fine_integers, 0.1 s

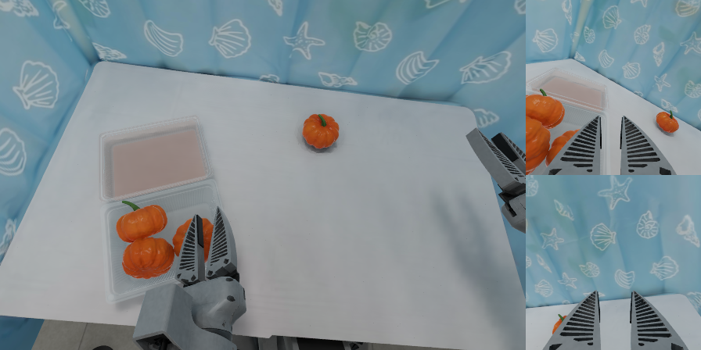R 424 -303 203, 98 -1 -18, -6 -97 -25, 54. L 366 188 117, 93 -6 -36, 9 -92 39, 34. Camera 236 147 560, 41 -13 -90, -14 -99 7
42439,-30251,20300,-22812,3072,-19037,5438,36614,18755,11689,23491,4320,15798,3408

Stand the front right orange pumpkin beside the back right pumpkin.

42443,-30277,20306,-22812,3076,-19041,5383,35111,20075,11201,23743,4730,15812,3361
